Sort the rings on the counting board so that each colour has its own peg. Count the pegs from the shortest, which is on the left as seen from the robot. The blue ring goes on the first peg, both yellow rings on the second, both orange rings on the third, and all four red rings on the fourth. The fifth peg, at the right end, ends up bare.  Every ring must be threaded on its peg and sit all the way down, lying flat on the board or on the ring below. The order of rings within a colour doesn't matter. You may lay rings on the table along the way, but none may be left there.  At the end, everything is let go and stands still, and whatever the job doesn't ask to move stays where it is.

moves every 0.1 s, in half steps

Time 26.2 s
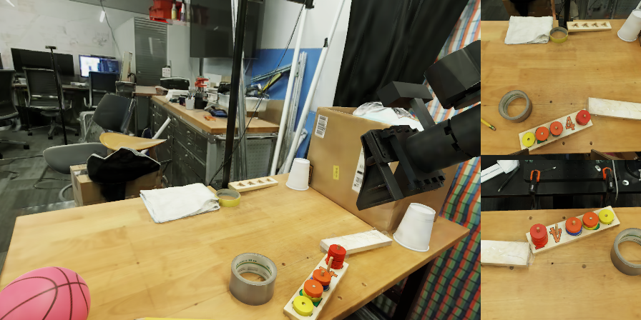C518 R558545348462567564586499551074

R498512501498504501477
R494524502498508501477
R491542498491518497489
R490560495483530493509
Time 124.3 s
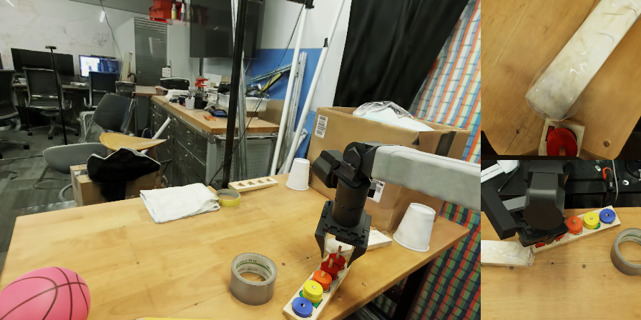C518 R562594372517594530589498455051

hold
hold
hold
hold
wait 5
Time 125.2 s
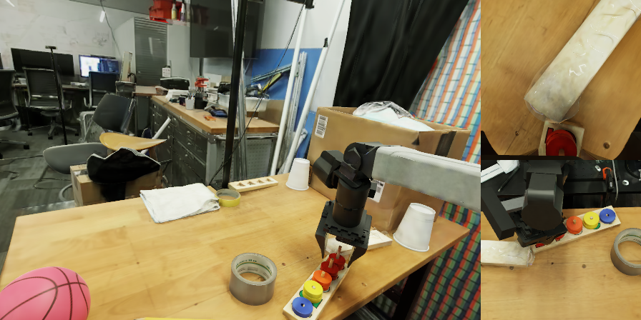C518 R562594372517594530589498454051

R501498498498498501470
R501498498498496499470
R501498498498496499484
R502498499499496498492
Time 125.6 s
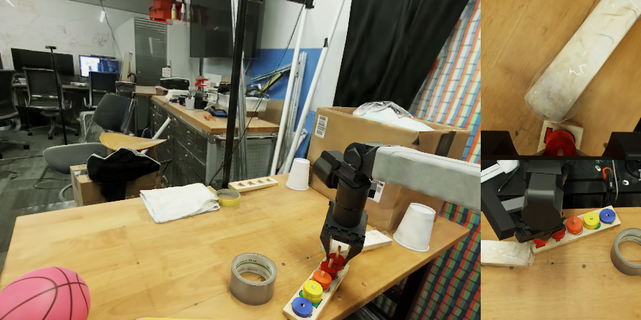C518 R562594372517594530589498455030

R502462499507496504492
R504428499517498509492
R503414497522498510490
R505404496524498511490
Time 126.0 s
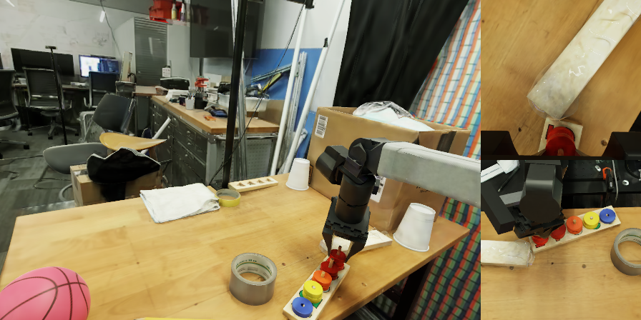C518 R562590372515593533590502456030

R503408495522498510490
R503420497517498507490
R502428499517500507490
R502424499519500507490
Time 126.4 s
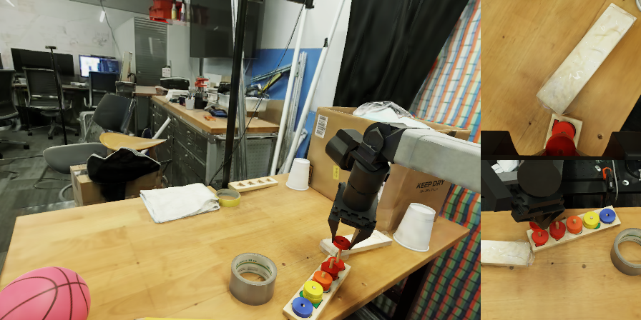C518 R562582372512591539590507456030

R498430492517500507490
R493432485517500507490
R484446474512502507490
R476462463508502506490
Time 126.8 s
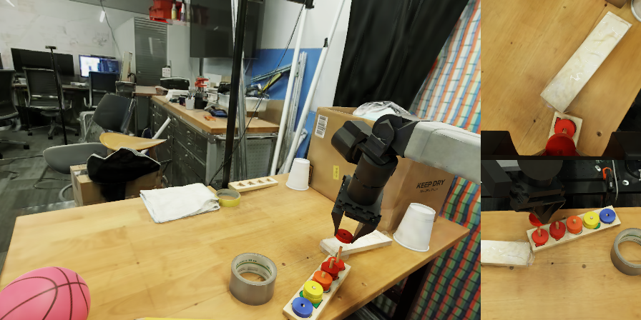C518 R562577371510590543589511457030

R470486457501504502490
R470506455496504499490
R481510464495506497490
R492514473494508495490
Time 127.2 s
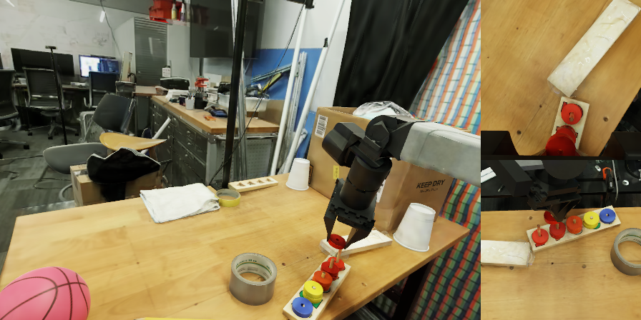C518 R557578367508591542590511458030

R499514484496508495490
R500520487496506493490
R498522488494506493490
R497524489494504493490
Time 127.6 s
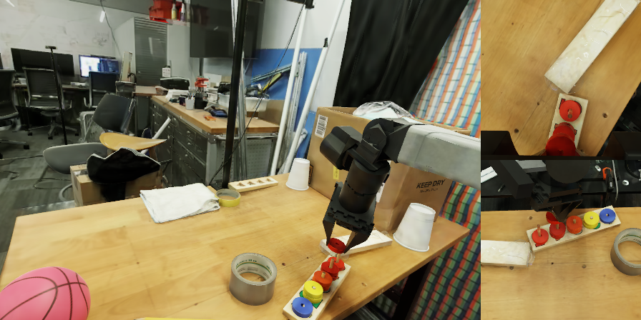C518 R556580365509591540589510456030

R497526490494504493490
R497532490491504492490
R495536491491504490490
R496532493493504492490
